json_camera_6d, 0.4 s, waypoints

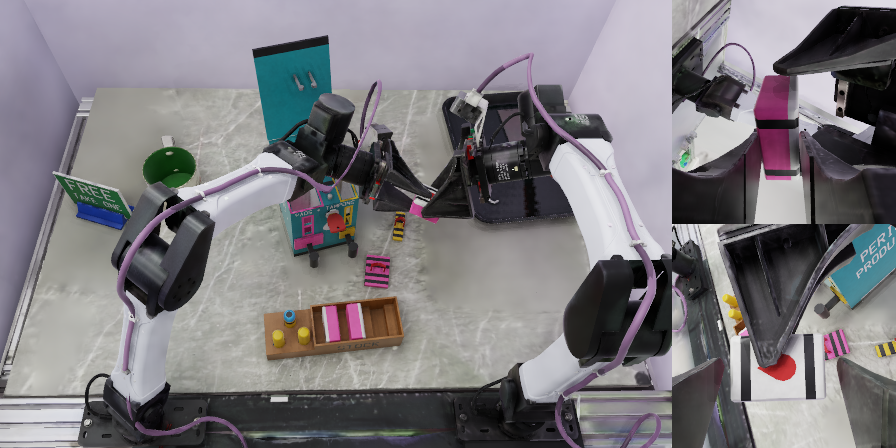R 153 -45 865, -91 12 39, 29 -48 83, 87. L 132 -40 875, 95 26 15, 31 -78 -55, 26. Camera 975, 3 -50 -87
{"right": {"position": [0.153, -0.045, 0.865], "rotation": [-0.286, -0.870, -0.401, 0.286, -0.477, 0.831], "gripper": 0.087}, "left": {"position": [0.132, -0.040, 0.875], "rotation": [0.024, -0.567, 0.823, 0.306, -0.780, -0.546], "gripper": 0.026}}

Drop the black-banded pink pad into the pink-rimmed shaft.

{"right": {"position": [0.153, -0.045, 0.865], "rotation": [-0.286, -0.870, -0.401, 0.286, -0.477, 0.831], "gripper": 0.036}, "left": {"position": [0.132, -0.040, 0.875], "rotation": [0.022, -0.568, 0.823, 0.306, -0.780, -0.546], "gripper": 0.000}}
